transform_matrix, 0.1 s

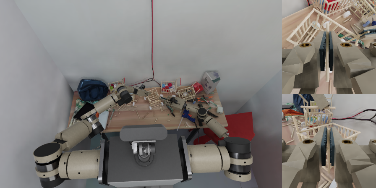R 504 -157 134, 52 82 -24, 85 -52 7, 4. L 542 -65 156, 30 -62 -73, -65 -69 32, 3. Camera -147 7 1267, 52 -1 -85, -4 -100 -2
right matrix: 0.069 0.850 0.523 0.504 0.243 -0.523 0.817 -0.157 0.968 0.070 -0.242 0.134; gripper: 0.004
left matrix: 0.695 -0.654 0.299 0.542 -0.380 -0.687 -0.619 -0.065 0.610 0.317 -0.726 0.156; gripper: 0.003

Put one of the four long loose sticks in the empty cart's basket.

right matrix: 0.070 0.850 0.522 0.504 0.242 -0.522 0.817 -0.157 0.968 0.070 -0.242 0.134; gripper: 0.002
left matrix: 0.764 -0.544 0.347 0.546 -0.259 -0.751 -0.607 -0.072 0.591 0.374 -0.714 0.151; gripper: 0.000
